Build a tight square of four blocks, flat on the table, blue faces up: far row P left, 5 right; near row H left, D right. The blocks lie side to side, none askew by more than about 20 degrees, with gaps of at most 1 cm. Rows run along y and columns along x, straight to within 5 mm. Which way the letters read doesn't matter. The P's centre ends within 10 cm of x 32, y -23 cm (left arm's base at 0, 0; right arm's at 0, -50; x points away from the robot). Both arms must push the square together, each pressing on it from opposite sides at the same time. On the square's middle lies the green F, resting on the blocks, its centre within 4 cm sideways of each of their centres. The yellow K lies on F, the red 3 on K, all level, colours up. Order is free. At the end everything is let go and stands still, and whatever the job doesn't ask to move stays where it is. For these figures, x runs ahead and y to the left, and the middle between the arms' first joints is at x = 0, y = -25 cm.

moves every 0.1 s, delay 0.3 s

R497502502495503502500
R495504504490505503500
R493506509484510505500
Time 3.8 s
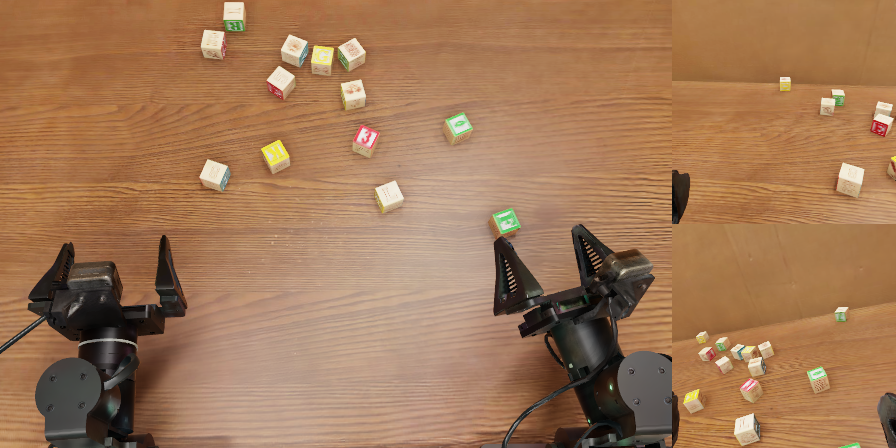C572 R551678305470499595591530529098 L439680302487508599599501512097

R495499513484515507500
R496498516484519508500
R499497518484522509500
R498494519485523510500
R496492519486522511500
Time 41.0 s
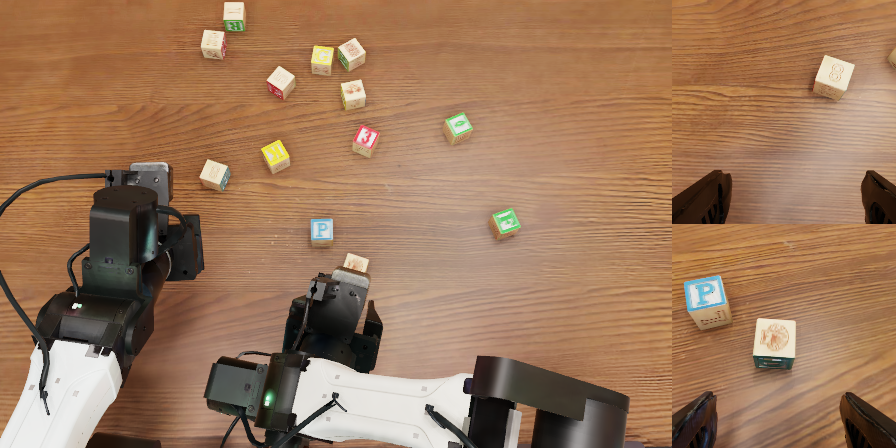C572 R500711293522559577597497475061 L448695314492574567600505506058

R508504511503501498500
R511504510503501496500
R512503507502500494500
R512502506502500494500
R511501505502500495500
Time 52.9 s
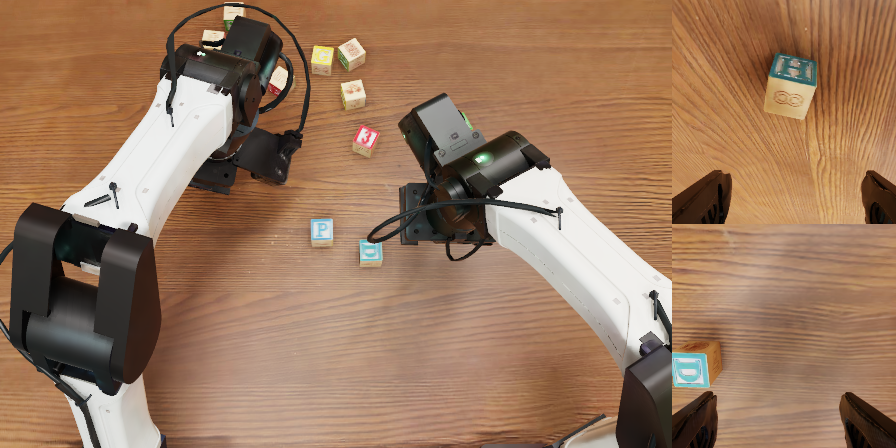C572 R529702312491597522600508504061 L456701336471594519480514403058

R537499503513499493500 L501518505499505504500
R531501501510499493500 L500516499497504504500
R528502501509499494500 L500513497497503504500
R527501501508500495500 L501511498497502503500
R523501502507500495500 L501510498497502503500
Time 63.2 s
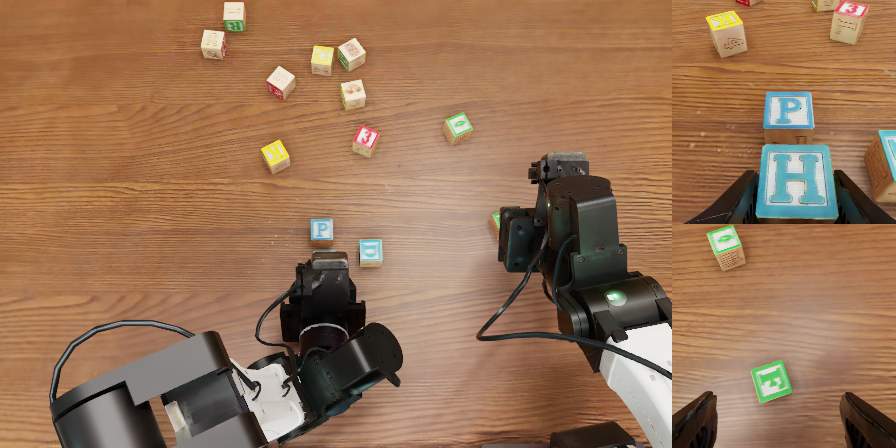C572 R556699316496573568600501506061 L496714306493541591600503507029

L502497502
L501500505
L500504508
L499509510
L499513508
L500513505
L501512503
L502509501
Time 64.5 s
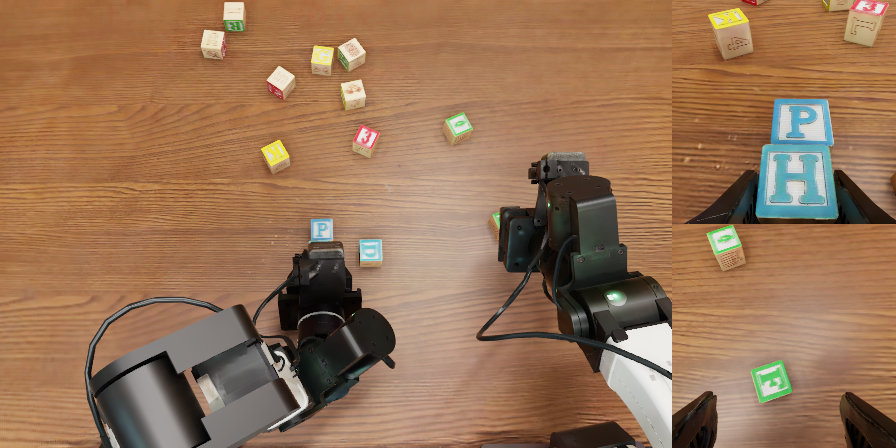C572 R556699316496573568600501506061 L494718310490539592599504509029

L502503499
L501502499
L500502499
hold
L499501499500500500523
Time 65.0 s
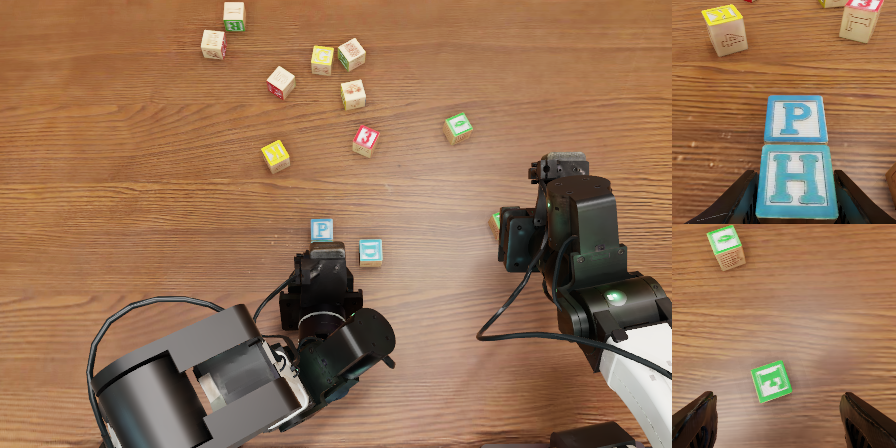C572 R556699316496573568600501506061 L495718310492540591600503508029

L499501499500499500523
L499501499500499500515
hold
hold
hold
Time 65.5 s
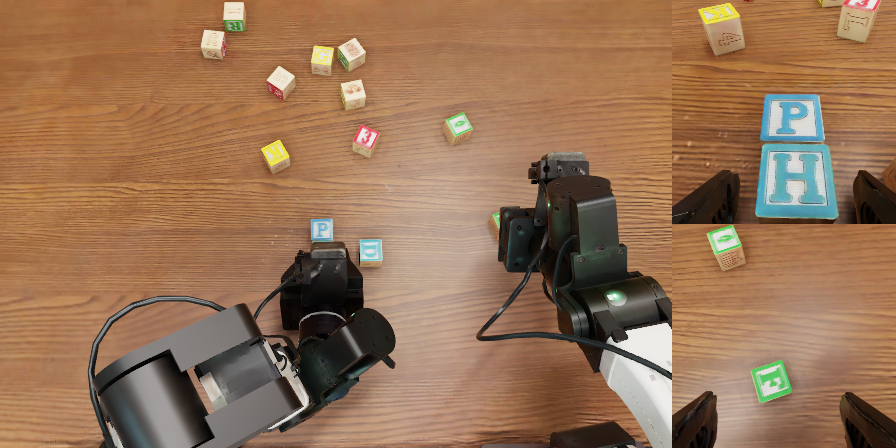C572 R556699316496573568600501506061 L495718310492540591600503507051

L503487495501501500500
L508474491502502498500
L513451492505501494500
L517436494507500490500
L512434507504496489507
L507436518500493489507
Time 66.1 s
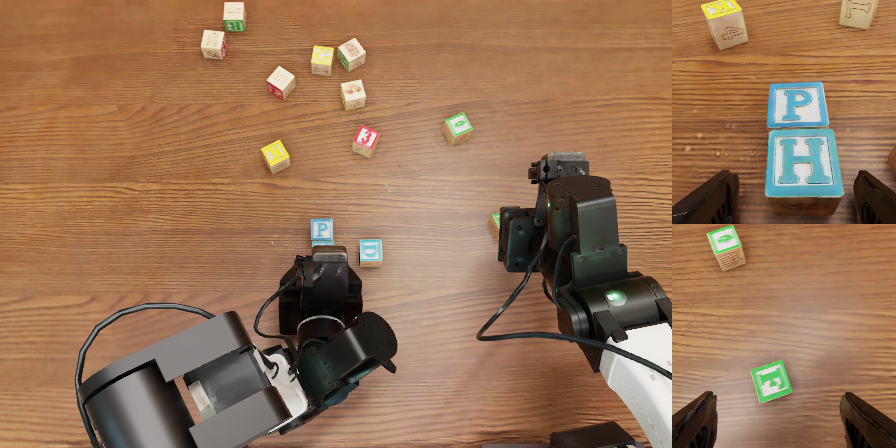C572 R556699316496573568600501506061 L495717308492542590600508505051

L506459530496493491507
L509479540494494492500
L510496537493497495500
L511505536491499497500
L512504538491500497500
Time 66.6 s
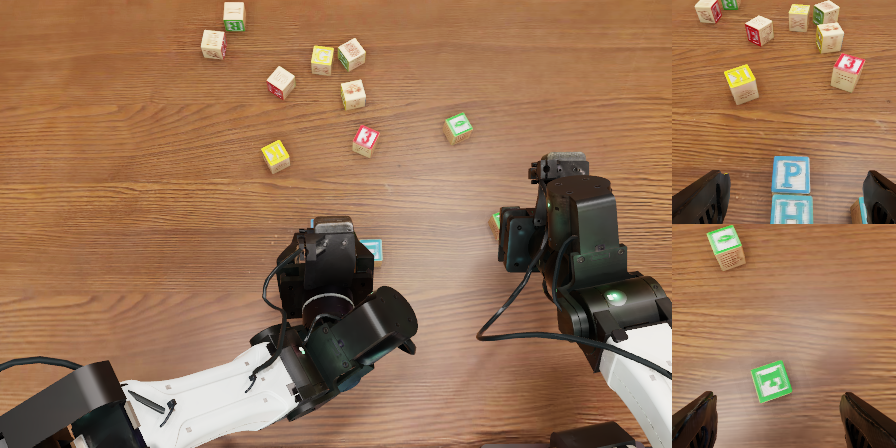C572 R556699316496573568600501506061 L496698312487544589599505512060

L513501539492500497500
L515498540493501497500
L516498541493501497500
L515497542493500497500
L515496543493500497500
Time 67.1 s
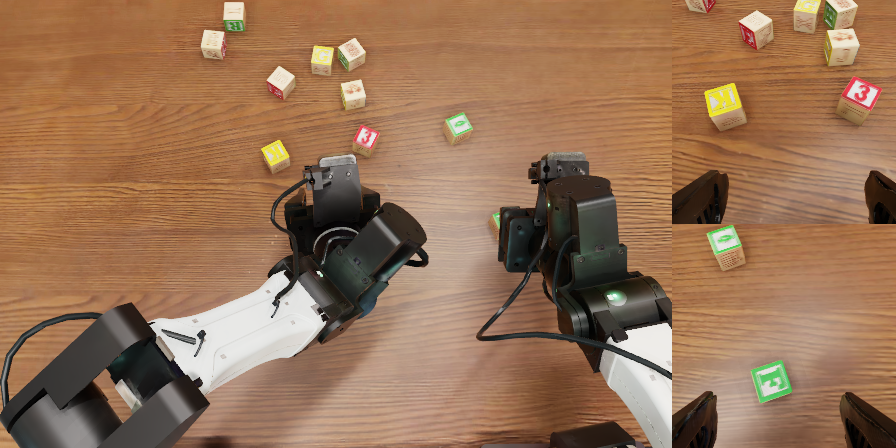C572 R556699316496573568600501506061 L498701328483555582598505518061

L515496544493500496500
L515495543494500496500
L514496543494499496500
L514496543494499496500
L513496541495499496500
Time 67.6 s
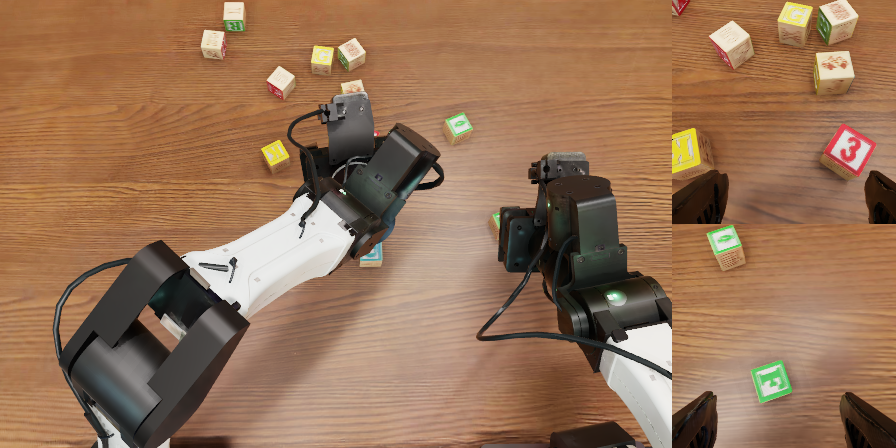C572 R556699316496573568600501506061 L502702344480564574598506521061

L511496530497500496500
L509498524497499496500
L507501521496499496500
L506502522497499496500
L504502519498499496500
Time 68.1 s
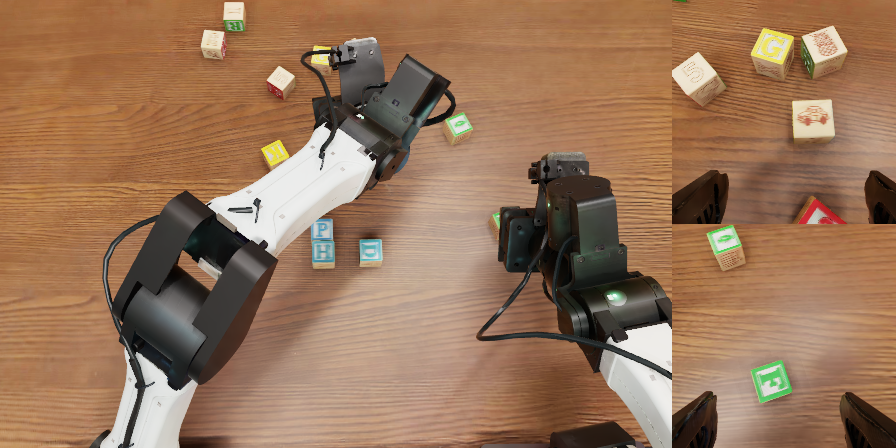C572 R556699316496573568600501506061 L505702359479571567597507523061

L504503514499499497500
L504503510
L503504509
L502504509
L501503510502499497500
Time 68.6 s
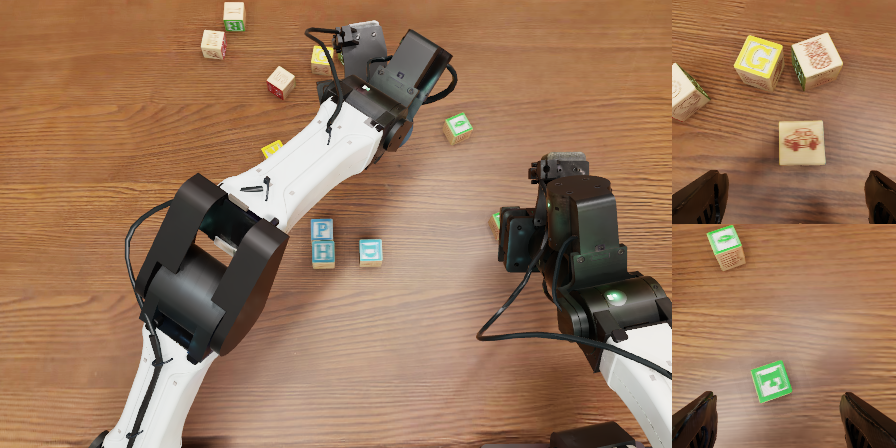C572 R556699316496573568600501506061 L506705364479575563597508524061

L502502511502500497500
L502500509502500497500
L501500507
L502498506
L501498505
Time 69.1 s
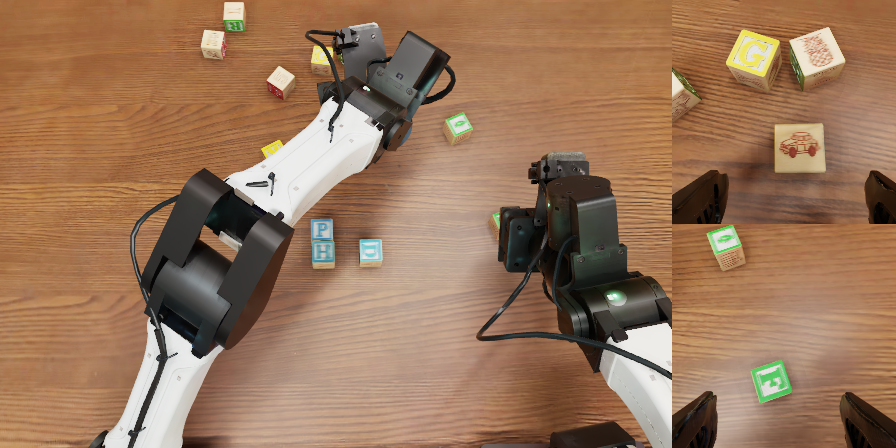C572 R556699316496573568600501506061 L506708366479575563597507524061

L501498505
L501498505
L501498504
L501498503
L502498503
L502498502
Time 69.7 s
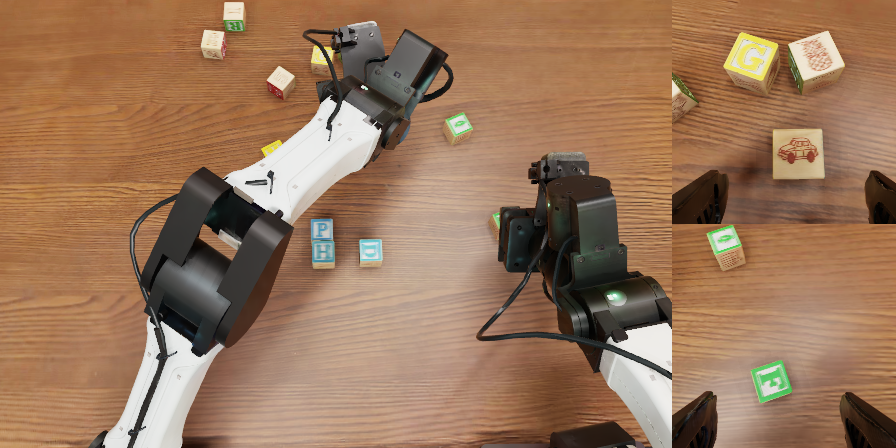C572 R556699316496573568600501506061 L506708367480575563597506524061

L501498501
hold
hold
L499510504
L498520508500499501500
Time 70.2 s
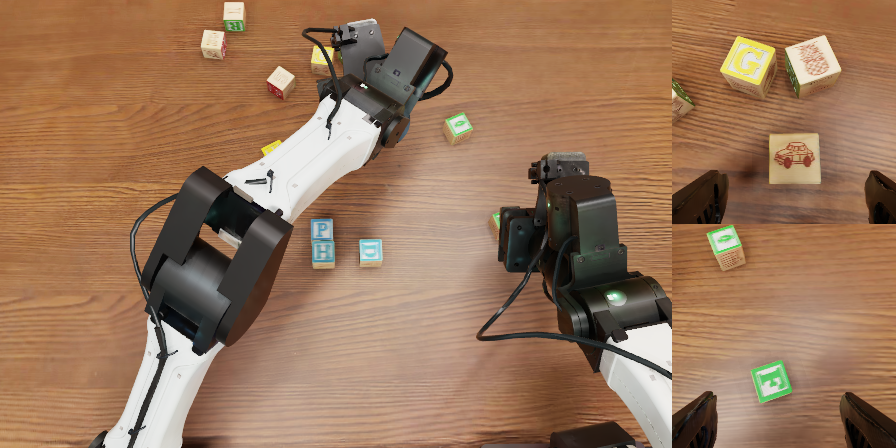C572 R556699316496573568600501506061 L506708367480575563597505524061

L496528509
L495530507498499502500
L497521506
L498511505
L500503503
hold
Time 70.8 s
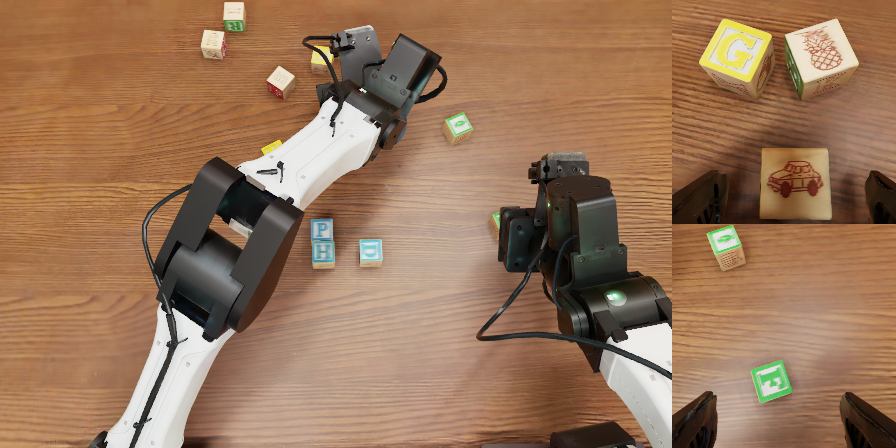C572 R556699316496573568600501506061 L505717370479575563596505526061

hold
hold
hold
hold
hold
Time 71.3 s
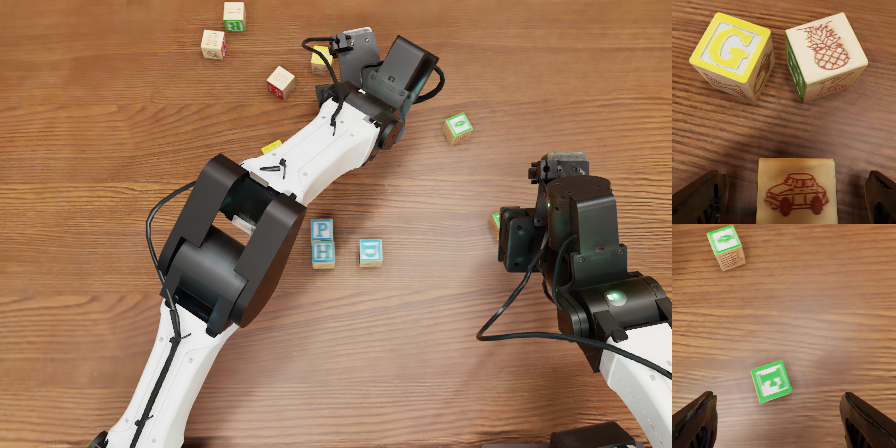C572 R556699316496573568600501506061 L505718371479575563596505526061

hold
L500501500500499500460
L500501500500499500460
L500500500500499500477
L499500499500499500487
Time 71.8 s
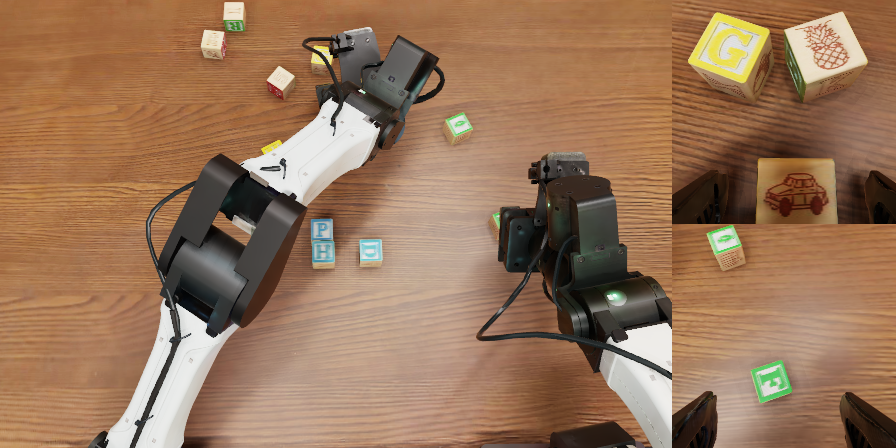C572 R556699316496573568600501506061 L505718371479575563597505526050

L499500499500499500488
L499501499500499500488
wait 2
L499484499
L499466499501500499490
L500451500
L501436502504500497490
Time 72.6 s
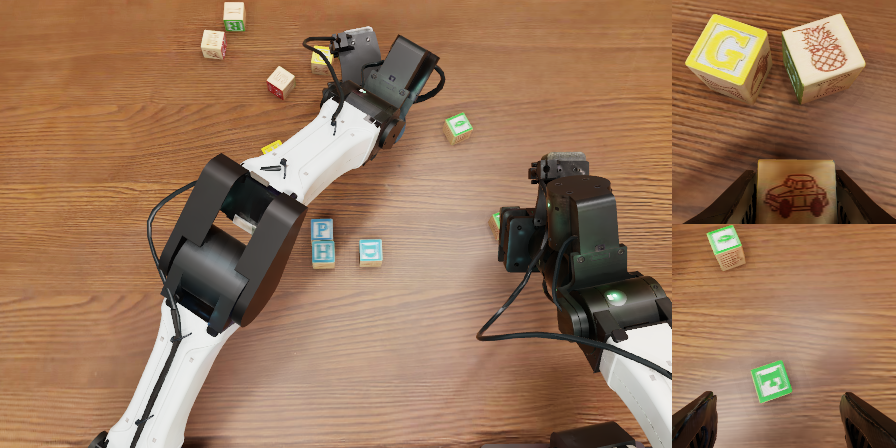C572 R556699316496573568600501506061 L505718371479575563596506526030

L502434498506505496490
L502439493507511495490
L502456479505518496490
L501477467501524499490
L501490461499527501490
